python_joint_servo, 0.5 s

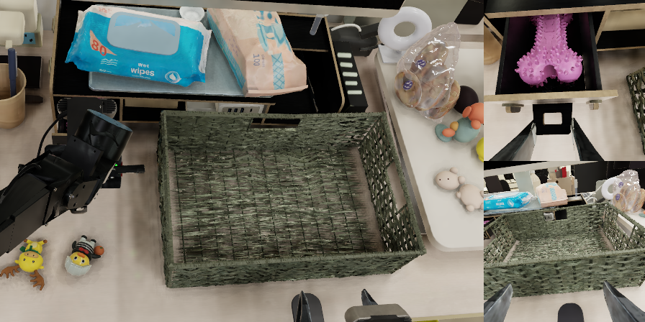R joints 1 1 0 -7 1 6, 246 -299 134, 99 2 -15, 0 -100 -10, 89. L joints -34 130 106 -28 -21 -25, 507 25 73, 65 -3 -76, -4 -100 0, 34. Camera 2 1 898, 51 -22 -83, -13 -98 18
right.servo_j([0.024, 0.020, 0.007, -0.116, 0.021, 0.098])
right.gripper.move(0.089)
left.servo_j([-0.597, 2.262, 1.848, -0.496, -0.370, -0.441])
left.gripper.move(0.034)

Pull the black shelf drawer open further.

left.servo_j([-0.612, 2.198, 1.755, -0.463, -0.384, -0.451])
left.gripper.move(0.000)
